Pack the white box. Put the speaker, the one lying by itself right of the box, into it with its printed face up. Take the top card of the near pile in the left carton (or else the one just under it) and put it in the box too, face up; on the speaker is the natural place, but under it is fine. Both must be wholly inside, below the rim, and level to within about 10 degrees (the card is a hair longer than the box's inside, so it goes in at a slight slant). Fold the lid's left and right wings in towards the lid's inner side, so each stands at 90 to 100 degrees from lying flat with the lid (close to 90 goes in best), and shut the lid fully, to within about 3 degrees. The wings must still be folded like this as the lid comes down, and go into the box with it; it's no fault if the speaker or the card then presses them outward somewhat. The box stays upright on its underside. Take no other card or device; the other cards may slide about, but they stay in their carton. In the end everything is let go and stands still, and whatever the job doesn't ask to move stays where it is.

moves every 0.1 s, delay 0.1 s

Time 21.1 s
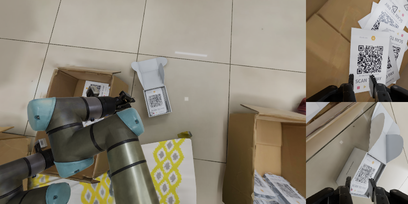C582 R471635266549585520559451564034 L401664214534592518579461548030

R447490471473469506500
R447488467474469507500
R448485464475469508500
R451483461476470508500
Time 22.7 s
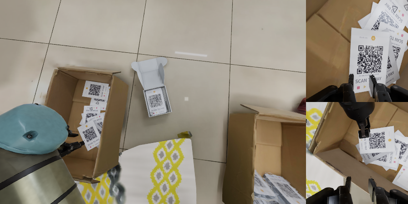C582 R425616227519596479467526591034 L401664214534592518579461548030

hold
R496531504496500498500
R491600506488500494500
R491662501480500489500
R495624497484500492500
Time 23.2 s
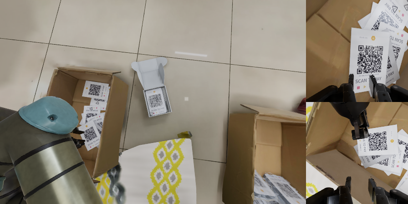C582 R423636229524593471468535588034 L401664214534592518579461548030

R500585493489500494500
R500531496496500498500
R501525498497500498500
hold
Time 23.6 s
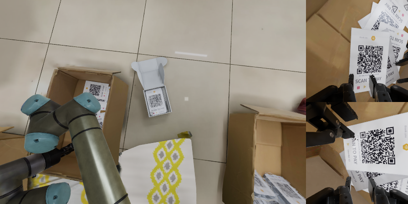C582 R422666227530586459471549582034 L401664214534592518579461548030

hold
hold
R500504500500500500489 L500504500
R501508500500500500489 L499509499
R501511500500500500478 L499513499
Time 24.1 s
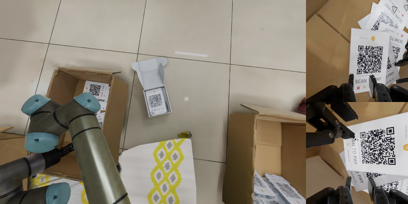C582 R422666227530586459471549582028 L401665214534592519579461548030

R501512500500500500488 L499514498
R501511500500500500478 L500513499
R502511500500500500489 L500513498
R502510500500500500490 L500511498
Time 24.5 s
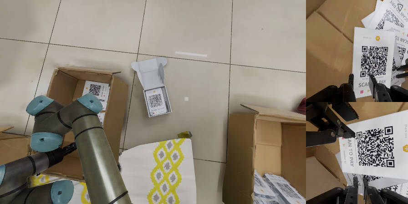C582 R422670227530586459471549582005 L401669214534592519579461548030

R501509500 L500509498
R501508500 L500507499
R501508500 L500506499
R501505500 L500504499
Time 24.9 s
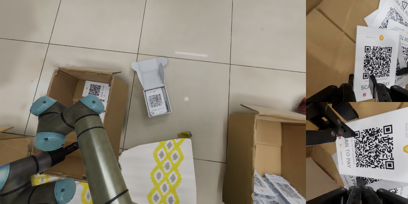C582 R422673227530586460471548583000 L401672214534592519579461548030

R501503500 L500503499
L502502500
L504501501
L505500502500499499500
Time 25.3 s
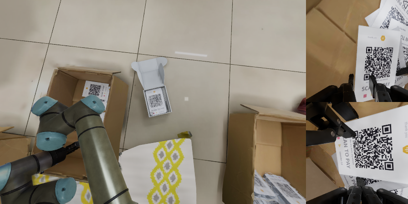C582 R422673227530586460471548583000 L401672214534592519579461548030

L505500501
L505498501501500497500
L504496501502500495500
L504492502503500494500
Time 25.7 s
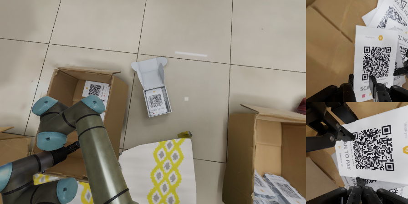C582 R423674227530586460471549583000 L403672215535591519578460548030

L504489502503500494500
L505487503503500495500
R498501498 L505486503504500494500
R498500498 L506487504503500495495
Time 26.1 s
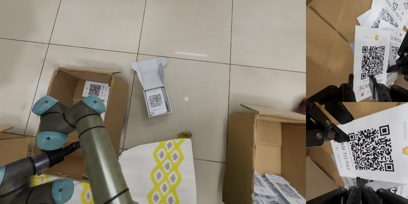C582 R423674228530586460471548583000 L403669215541588522575453547030

R498500498 L507488504503501495495
R497500498 L508489504502501495491
R500500500 L500500500500500500495
R500500500 L500500500500500500495
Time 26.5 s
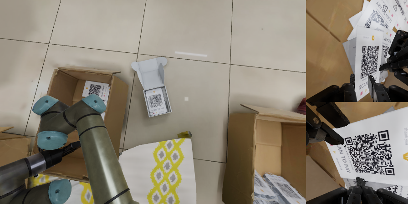C582 R424673228530586460472549583000 L405665216546585525573448545024

R501505500
R500510499 L502498500
R500509499
R500507499
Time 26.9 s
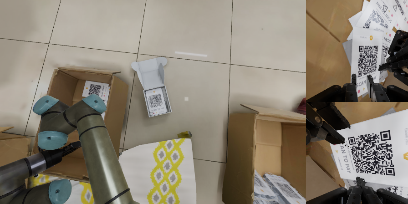C582 R424673228530586460471549583000 L405665216545586525573448545021

R499506500
R499514499
R499512500
R499513500
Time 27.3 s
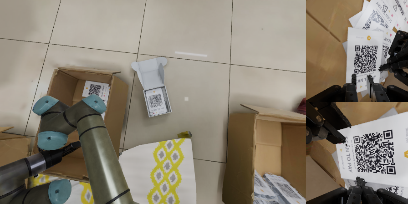C582 R424673227530586459471549582000 L405665216545586525573448545021

R498511501
R498514500
R498512501
R499513500
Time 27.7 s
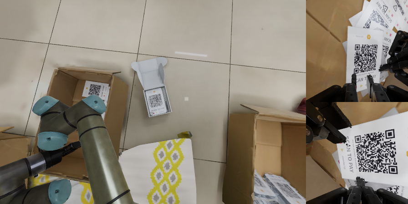C582 R424673227530586460471549583000 L405665216546586525573448545021

R498512501
R499514500
R498512501
R499513499
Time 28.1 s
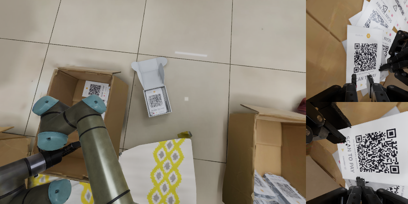C582 R424673228530587460471548583000 L405665216546586525573448545021

R498512501
R499514500
R498512501
R499513499
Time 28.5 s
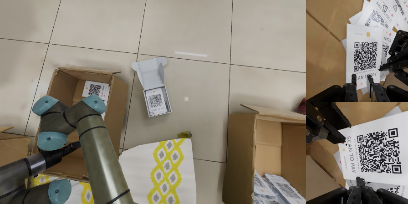C582 R424673228530587460471548583000 L405665216546586525573448545021

R498512501
R499513499
R498511500
R499513499
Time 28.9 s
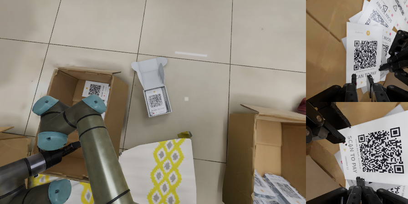C582 R424673228530587460471548583000 L405665216546586525573448545021

R498512500
R499513499
R498511501
R499514500
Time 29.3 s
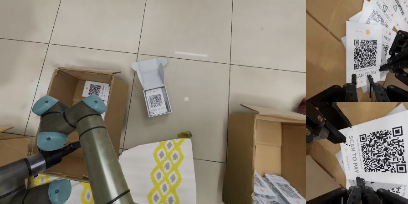C582 R424673228530587460471548583000 L405665216546586525573448545021

R498512500
R499513499
R498511500
R499514499
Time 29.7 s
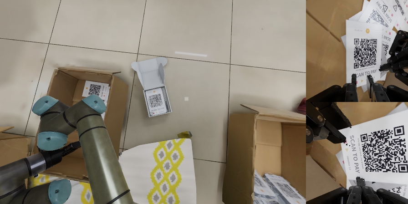C582 R424673228530587460471548583000 L405665216546586525573448545021

R498512500
R499513499
R498511500
R499514499
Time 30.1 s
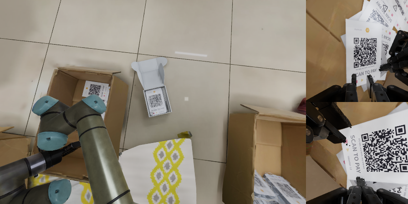C582 R424673228530587460471548583000 L405665216546586525573448545021

R498512501
R499513499
R498511501
R499514500
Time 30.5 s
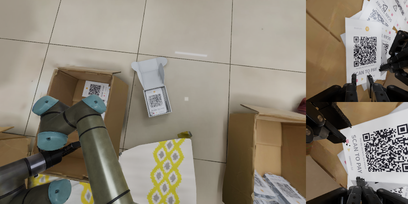C582 R424673228530586460471548583000 L405665216546586525573448545021

R498512501
R499513499
R498511501
R499514500
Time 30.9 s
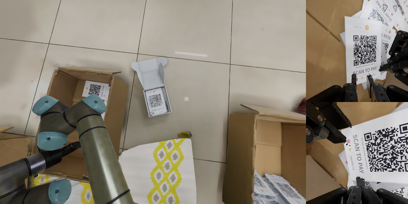C582 R424673228530586460471549582000 L405665216546586525573448545021

R498512501
R499513499
R498511501
R499514500
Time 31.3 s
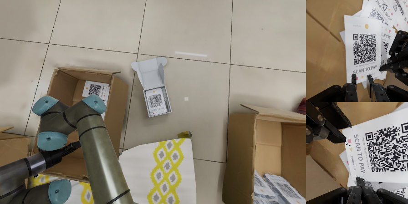C582 R424673228530586460471549582000 L405665216546586525573448545021

R498512501
R499513499
R498511501
R498513500
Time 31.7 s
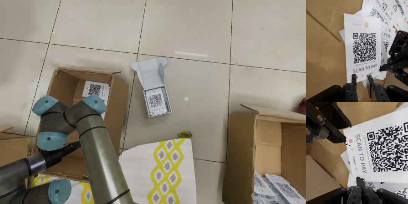C582 R424673228530586460471549582000 L405665216546586525573448545021

R498512501
R499513499
R498511501
R498513500
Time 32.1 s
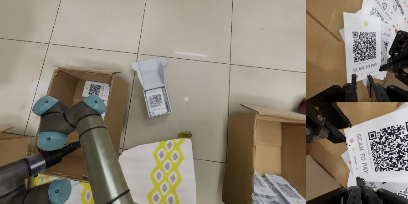C582 R424673228530586460471548582000 L405665216546586525573448545021

R498512501
R499513499
R498511501
R498513500
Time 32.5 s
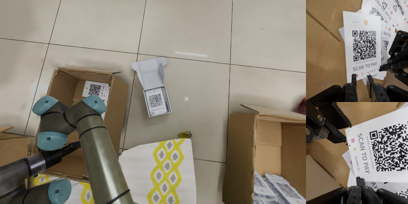C582 R424673228530586460471549582000 L405665216546586525573448545021

R498512501
R499513499
R498511501
R499513499
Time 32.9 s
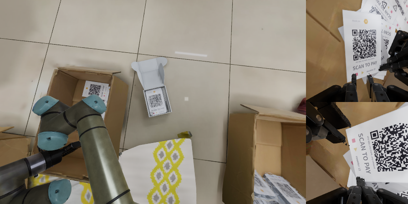C582 R424673228530586460471548583000 L405665216546586525573448545021

R498511501
R499512499
R498511501
R499512499
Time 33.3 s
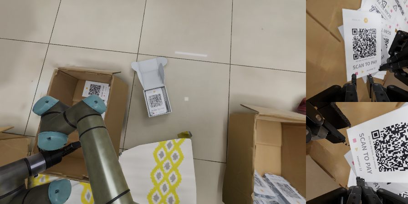C582 R424673228530586460471548583000 L405665216546586525573448545021

R498511501
R499512499
R498511501
R499512499
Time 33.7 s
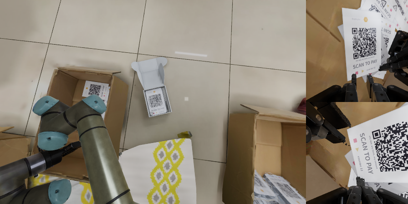C582 R424673228530586460471548583000 L405665216546586525573448545021

R498511501
R499512499
R498511501
R499512499
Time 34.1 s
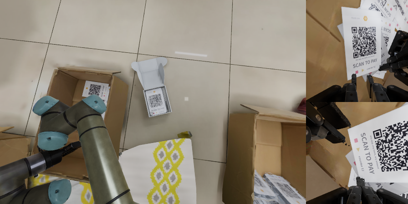C582 R424673228530586460471548583000 L405665216546586525573448545021

R498511501
R498513500
R498511500
R499512499
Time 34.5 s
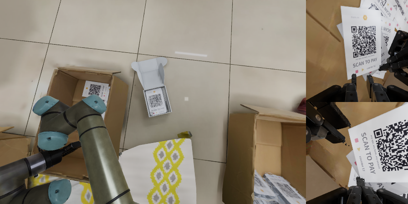C582 R424673228530587460471548583000 L405665216546586525573448545021

R498511500
R499512499
R498511500
R499512499
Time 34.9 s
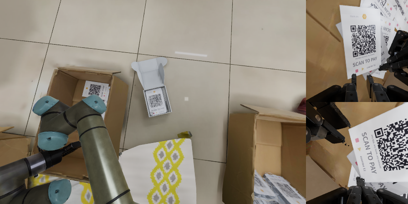C582 R424673228530587460471548583000 L405665216546586525573448545021

R498511500
R499512499
R498511500
R499512499
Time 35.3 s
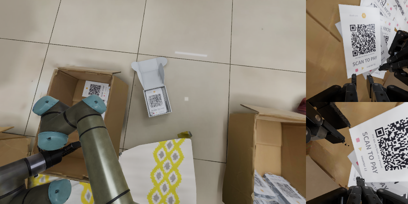C582 R424673228530587460471548583000 L405665216546586525573448545021

R498510500
R499512499
R498510500
R499510499
